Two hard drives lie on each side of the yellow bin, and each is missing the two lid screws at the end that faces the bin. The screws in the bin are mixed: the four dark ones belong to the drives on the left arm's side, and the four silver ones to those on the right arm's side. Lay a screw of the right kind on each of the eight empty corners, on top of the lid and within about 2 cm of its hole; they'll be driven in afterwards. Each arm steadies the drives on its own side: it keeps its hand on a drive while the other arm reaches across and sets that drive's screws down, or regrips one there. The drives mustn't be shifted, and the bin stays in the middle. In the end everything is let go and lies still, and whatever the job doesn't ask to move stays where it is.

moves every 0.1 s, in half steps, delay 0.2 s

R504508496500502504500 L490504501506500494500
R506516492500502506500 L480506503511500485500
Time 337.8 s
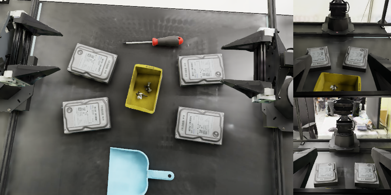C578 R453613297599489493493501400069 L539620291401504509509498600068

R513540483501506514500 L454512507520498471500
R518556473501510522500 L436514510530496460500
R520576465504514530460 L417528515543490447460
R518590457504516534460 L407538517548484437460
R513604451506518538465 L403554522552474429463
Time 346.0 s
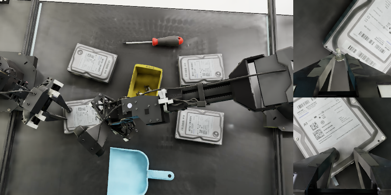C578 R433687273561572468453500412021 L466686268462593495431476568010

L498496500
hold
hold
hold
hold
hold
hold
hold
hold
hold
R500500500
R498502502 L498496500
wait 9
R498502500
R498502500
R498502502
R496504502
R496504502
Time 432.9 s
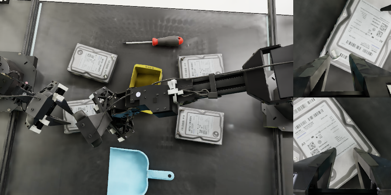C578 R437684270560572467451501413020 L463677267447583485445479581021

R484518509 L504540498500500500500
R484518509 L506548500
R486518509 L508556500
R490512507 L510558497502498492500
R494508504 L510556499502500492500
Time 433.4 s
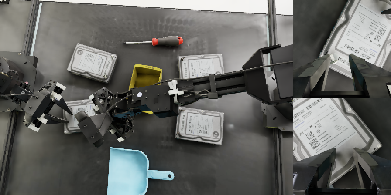C578 R434687271560572467451501413020 L462678267444581485445477581021

R496506504 L510548497502500492500
R496506504 L510542499500500492500
R496506502 L510542499500500492500
R496506504 L510542497500500492500
R498504504 L510540499502500492500
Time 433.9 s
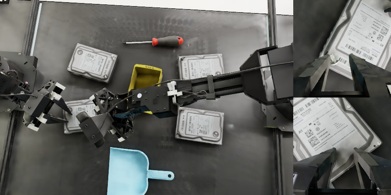C578 R434687271561572466450501413020 L462680267444581485445477580021

R496506504 L508532502502500494500
R496506502 L506518500
R496506502 L504510498
R498504502
R496504504
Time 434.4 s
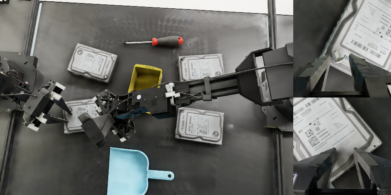C578 R434687271561571466450501413020 L463685267446583486444478580021

R496504504
R498504502
hold
R498504502
R498504502
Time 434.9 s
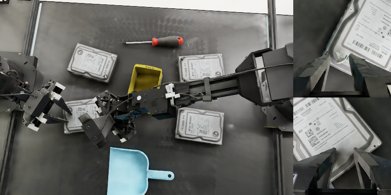C578 R434687271561571466451501413020 L464686267447583486444478580021

R498504502 L500500502500498492500
R496506502 L500502502499496484500
R498504502 L496500504498494474500
R496504502 L495498510498494466500
R498504502 L495496512498496468500
R498504502 L495498514498498474500
R498504502 L493496516499500486500
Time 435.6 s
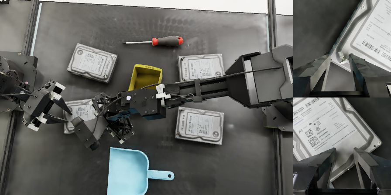C578 R434687271561571466451501413020 L465687265465592482437491577021

R498504502 L495496516500500494500
R498504502 L495496514
R498504502 L493494514
R498504504 L495498514
R498504502 L493496514
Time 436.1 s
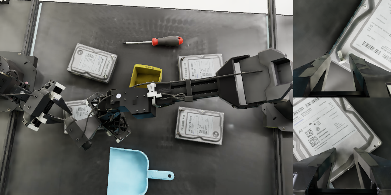C578 R434687271561571466451501413020 L464687265472594482436496577021

R496504502 L495496512
R498504502 L497498512
R498504502 L498498508
R498504502 L498498502
R496504502
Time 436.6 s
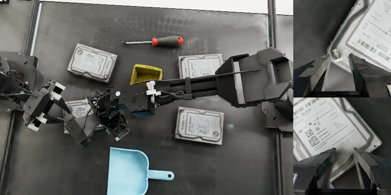C578 R434687271561571466451501413020 L464687267472594482437496577021

R498504502 L500498496
R498504504 L500498496
R498504502 L500498496
R498504502 L500498496
R498504502 L500498496
R498504502 L502500496
R498504502
R498504502
R498504502 L500498500500500500505
R498504502 L500498498500502500505
R498504502
R498504502
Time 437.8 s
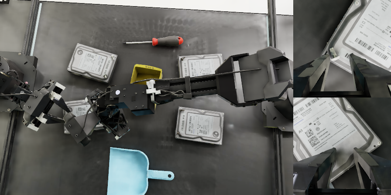C578 R434687271561571466451501413020 L464687268471594482437496577025

R498504502
R498504502
R498504502
R498504502
R498504502
R498504502
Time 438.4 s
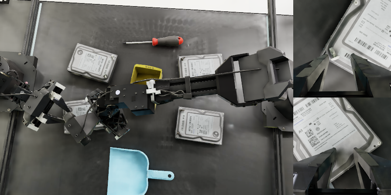C578 R434687271561571466451501413020 L464687268471594482437496578025

R498504502
R498504502
R498504502
R498504502
R498504502
R498504502
R498504502
R498504502
R498504502
R498504502 L502492498
R498504502 L504484496
R498504502 L504454496
R498504502 L504428496
R498504502 L500398496500498504540
R496506502 L498386498500500504540
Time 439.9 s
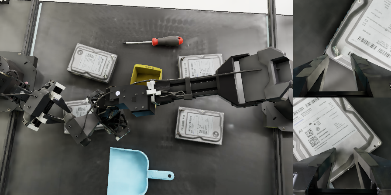C578 R434687271561571466451501413020 L465684267473595482437497578025

R498498502 L510380507500506506528
R498490502 L525374513498510506509
R498472502 L554378525496518508500
R500454500 L582392537496524508500
R506436498498500498540 L615404549497530510500
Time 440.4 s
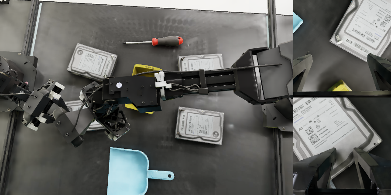C578 R433687272560573467451501413020 L467663267470594483441496580067

R512424495498500496540 L636410560497536510500
R514420493498500496535 L664430563495540512500
R512418493498500496516 L684450561495542512500
R512422493498500496506 L698484557495542512500
R512426493 L703510552495542510500
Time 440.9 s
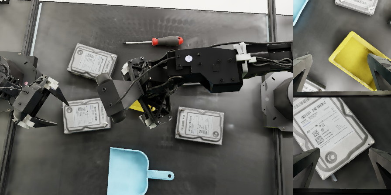C578 R432676272558574467451500413064 L495642276459590488462495593067

R512438493498500494500 L697544545495540510500
R512450493498500494500 L687570539494536508500
R512464493498502494500 L660588533494532506500
R512472491498502494500 L640596528496528504500
R512476493498500494500 L603588522498522502500
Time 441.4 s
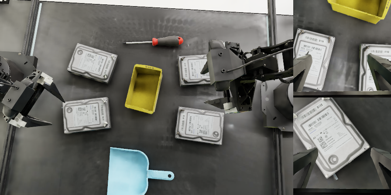C578 R432666272558574467451500413067 L540644285444583499495498600067

R512478493 L579578515498518498500
R512478491498500494500 L545556511500510494500
R514478491496502494500 L523540509500506492500
R508484494 L508528508502504492500
R506490498 L504526508501502490500
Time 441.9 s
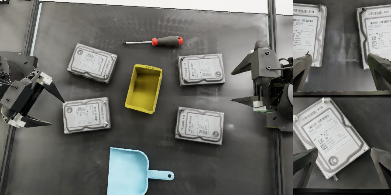C578 R433665272559574467451500413067 L555654287440580503506500600067

R504494500 L504526506501500490500
R504496502 L502524504499500490500
L502520504500502492500
L502514502
L500506502
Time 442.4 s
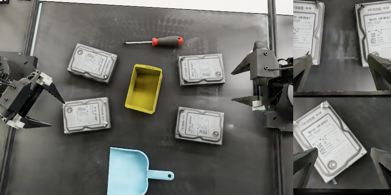C578 R433663271560573466450500413067 L556656288442581504507500600067

hold
hold
hold
hold
hold
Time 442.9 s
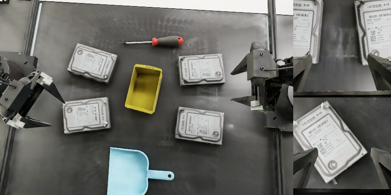C578 R434663271560572466450500413067 L556657288443582504507500600067

hold
hold
hold
hold
hold
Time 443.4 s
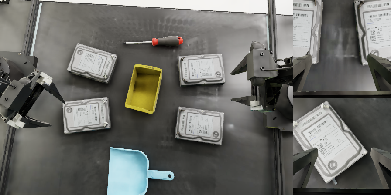C578 R434663271560572466450500413067 L556657288444582504507500600067

hold
hold
hold
hold
hold
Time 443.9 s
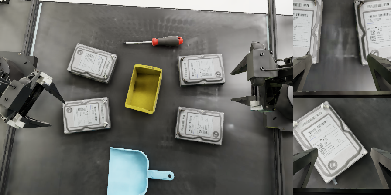C578 R434663271560572466450500413067 L556657288444582504507500600067

done
